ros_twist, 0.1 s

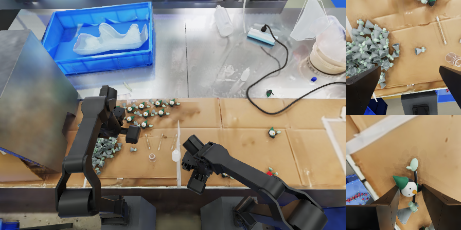R 164 -81 21, 6 5 -100, 90 -43 3, 28. L 265 244 122, -1 0 -100, -18 -98 0, 86. Camera -21 24 833, 48 1 -87, 1 -100 -1

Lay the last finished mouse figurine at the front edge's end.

right_twist: {linear: {x: -0.001, y: 0.000, z: -0.014}, angular: {x: 0.00, y: -0.01, z: -0.02}}
right_gripper: {position: 0.016}
left_twist: {linear: {x: 0.000, y: 0.000, z: 0.000}, angular: {x: 0.00, y: 0.00, z: 0.00}}
left_gripper: {position: 0.086}
